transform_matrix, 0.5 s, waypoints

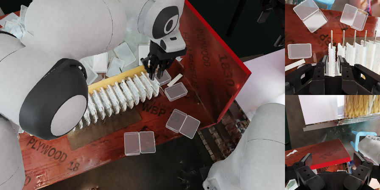R 287 -415 430, -1 1 -100, -100 0 1, 85. L 382 -131 188, -21 15 -97, -19 96 19, 23. Camera -111 29 900, 50 -11 -86, -22 -98 0
right matrix: 0.004 -1.000 -0.012 0.287 -1.000 -0.004 0.006 -0.415 -0.006 0.012 -1.000 0.430; gripper: 0.085
left matrix: -0.959 -0.187 -0.213 0.382 -0.221 0.964 0.147 -0.131 0.178 0.188 -0.966 0.188; gripper: 0.023

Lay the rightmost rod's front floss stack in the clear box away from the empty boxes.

right matrix: 0.006 -1.000 -0.011 0.287 -1.000 -0.006 0.005 -0.415 -0.005 0.011 -1.000 0.430
left matrix: -0.962 -0.193 -0.195 0.382 -0.220 0.967 0.128 -0.133 0.164 0.166 -0.972 0.178
